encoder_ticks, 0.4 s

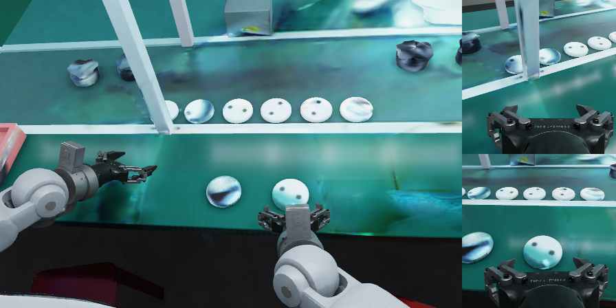R joints -66 40 -16 118 61 -18 47, 450 -190 47, 78 7 -62, 9 -100 -1, 101. L joints 52 -36 14 -103 -61 26 -17, 559 185 61, 73 -31 -62, -39 -92 0, 100. Camera 1 -200 855, 58 16 -80, 10 -99 -12
1297,2499,1871,3395,2737,1843,2578,101,2635,1642,2206,876,1354,2346,1857,100

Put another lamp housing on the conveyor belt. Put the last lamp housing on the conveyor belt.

1297,2499,1871,3395,2737,1843,2578,102,2641,1562,2286,802,1423,2377,1804,101
